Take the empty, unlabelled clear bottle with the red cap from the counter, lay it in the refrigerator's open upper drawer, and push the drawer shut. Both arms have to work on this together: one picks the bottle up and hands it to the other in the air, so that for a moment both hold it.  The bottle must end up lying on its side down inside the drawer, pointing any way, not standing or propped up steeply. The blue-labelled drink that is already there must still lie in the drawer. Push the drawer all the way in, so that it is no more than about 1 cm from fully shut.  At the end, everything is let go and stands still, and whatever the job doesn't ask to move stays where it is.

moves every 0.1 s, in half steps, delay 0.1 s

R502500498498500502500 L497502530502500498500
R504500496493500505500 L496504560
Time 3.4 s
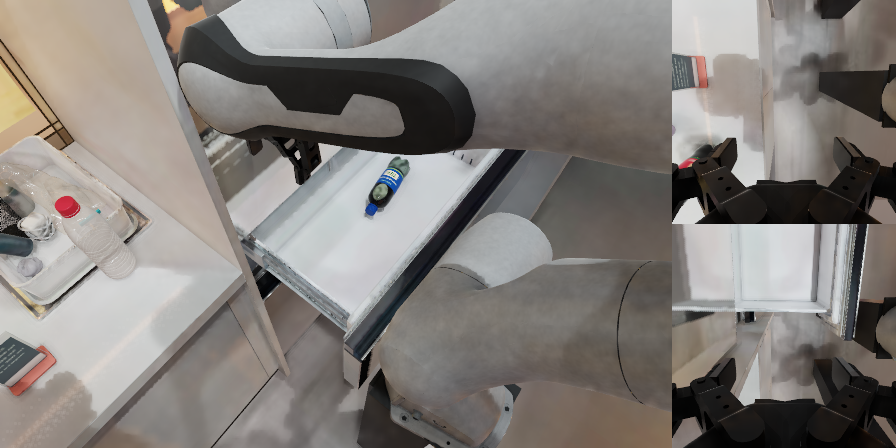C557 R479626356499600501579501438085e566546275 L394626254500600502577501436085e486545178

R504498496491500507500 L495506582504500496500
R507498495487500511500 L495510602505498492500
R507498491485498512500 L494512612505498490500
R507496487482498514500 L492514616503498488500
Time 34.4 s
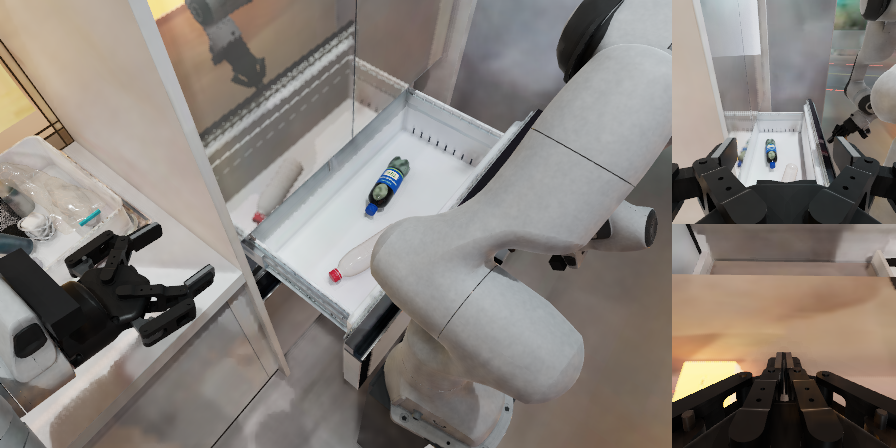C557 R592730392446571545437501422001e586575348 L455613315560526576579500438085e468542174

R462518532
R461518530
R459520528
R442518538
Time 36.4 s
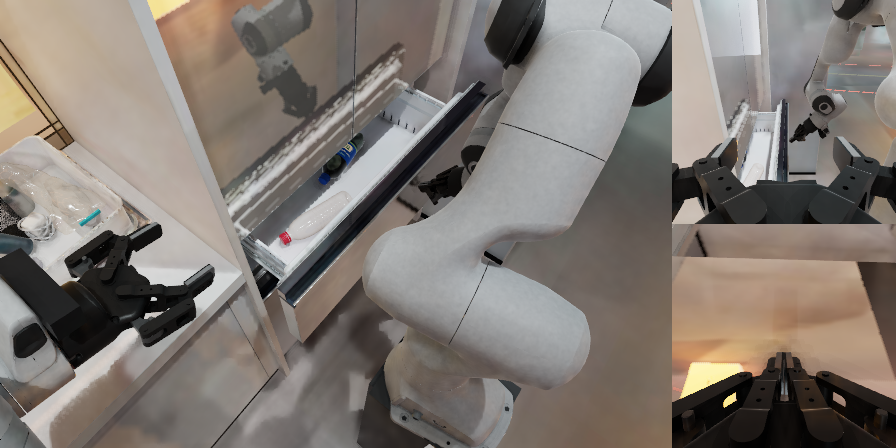C557 R553729425446570546438503422001e569577361 L455613315560526576579500438085e468542174

R427524561
R443526548
R438526552
R434526555
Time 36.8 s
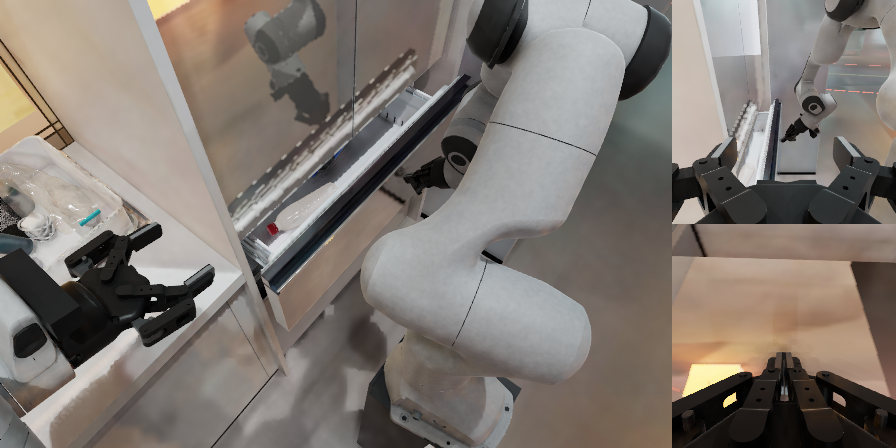C557 R544729432445570546438503422001e565579364 L455613315560526576579500438085e468542174

R429526561
R445526549
R440526550
R443526548
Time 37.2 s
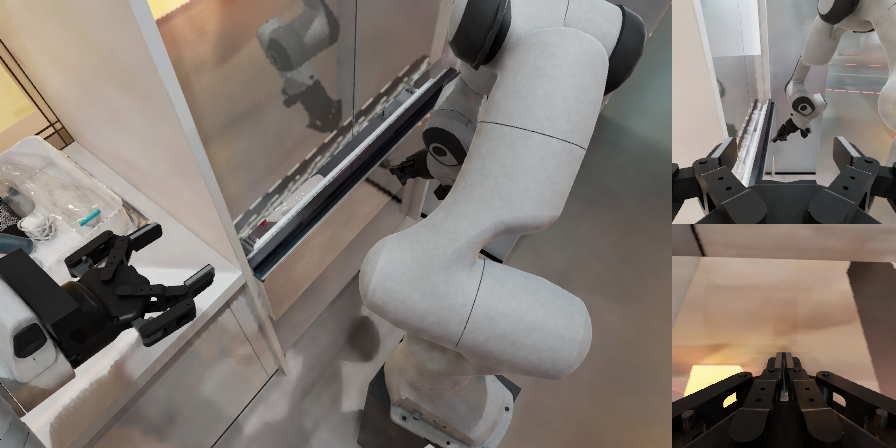C557 R535729439445570546438503422001e560581367 L455613315560526576579500438085e468542174

R447526547
R451526543
R458526538
R464526532
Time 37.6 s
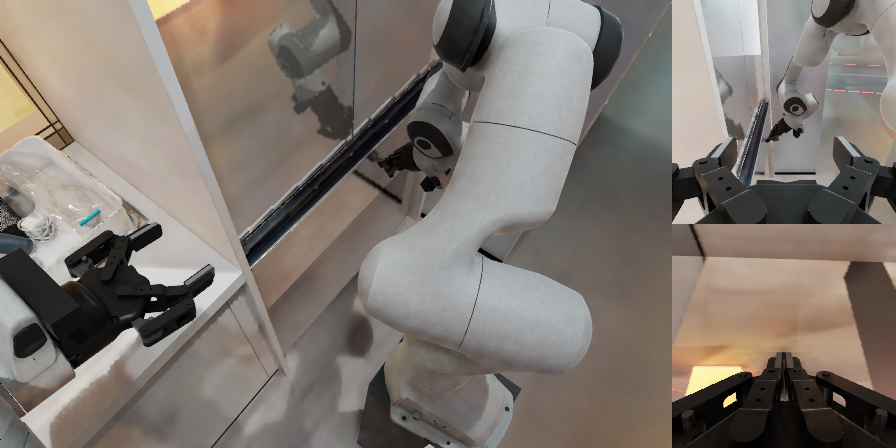C557 R528729445445570545438502421001e556583369 L455613315560526576579500438085e468542174

R471528527
R478528522
R480526520
R480526520
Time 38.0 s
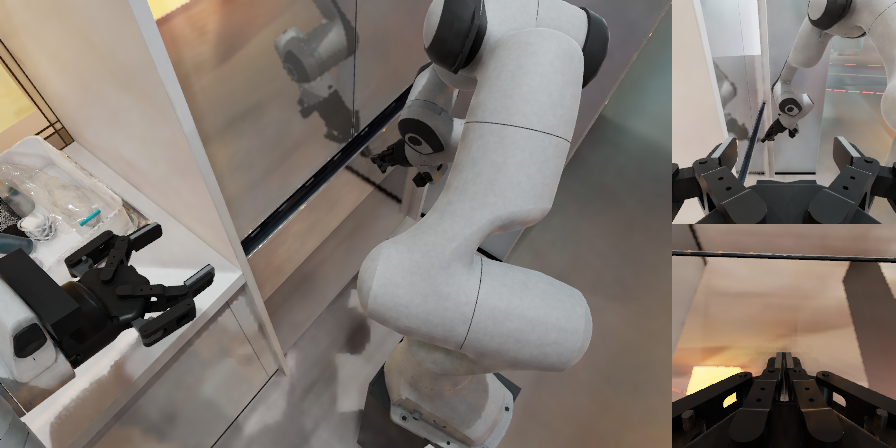C557 R524729448445570545438502421001e554584371 L455613315560526576579500438085e468542174

R480524520
R480524520
R484524516
R487524513
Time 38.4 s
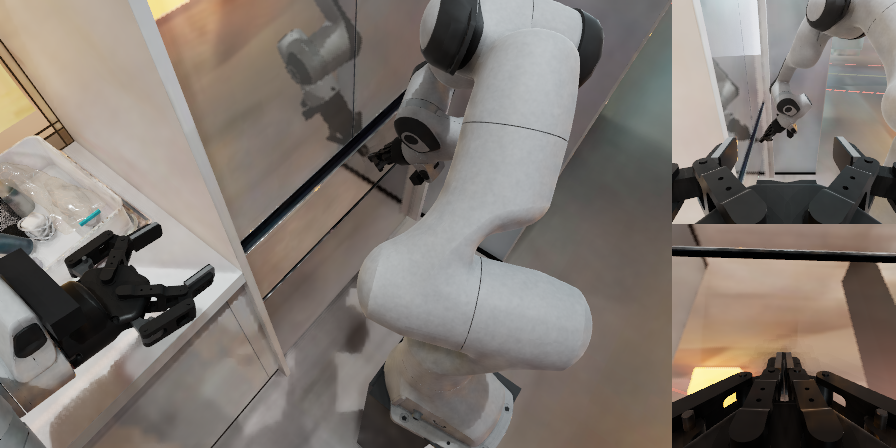C557 R522729450445570545438502421001e553585371 L455613315560526576579500438085e468542174

R491524511
R493524509
R493524507
R493524507
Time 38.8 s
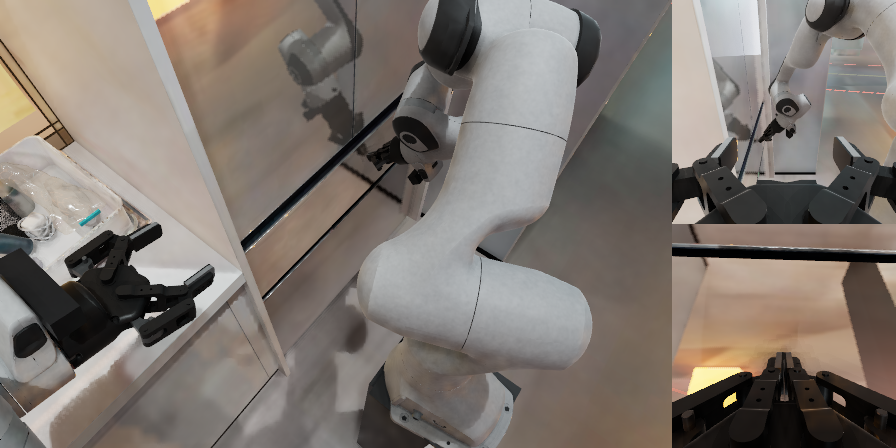C557 R522730450445570545438502421001e553586372 L455613315560526576579500438085e468542174

R493522507
R493518507
R495514506
R495508506
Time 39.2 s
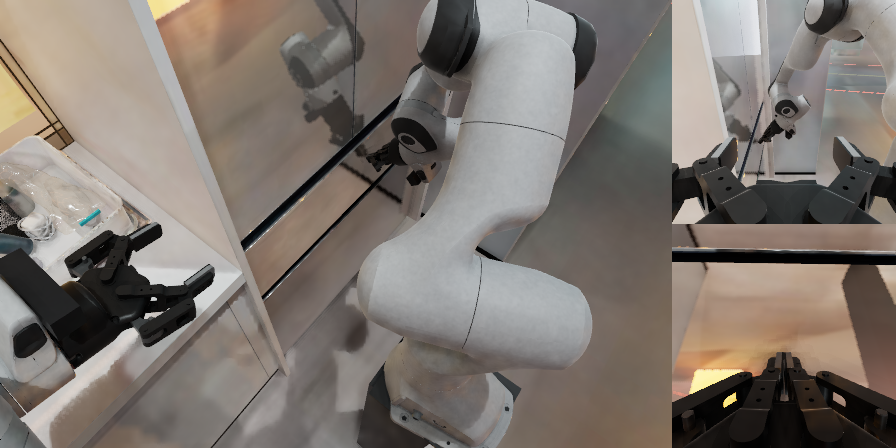C557 R521731451445571545437501422001e553587372 L455613315560526576579500438085e468542174

R496506504
R496506504
R496506504
R518484486500500500540
R540462468500500500540
